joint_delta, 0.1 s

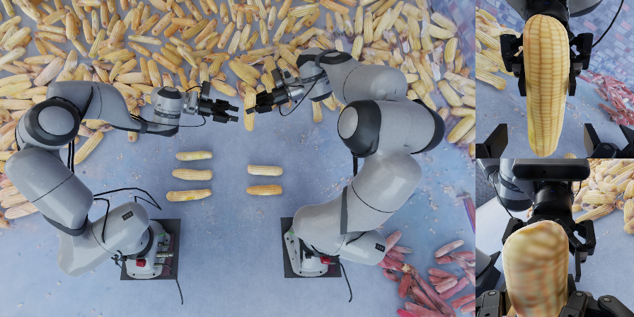R joints -22 29 23 -116 60 104 -110, 513 -96 275, -21 93 -32, 86 2 -50, 51. L joints 37 52 -57 -120 -58 135 109, 498 -51 248, -14 -97 -21, -87 2 50, 78. Camera -9 -48 1165, 32 0 -95, -1 -100 0

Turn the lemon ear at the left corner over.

R500500500500500500500459 L459523496514480536511501
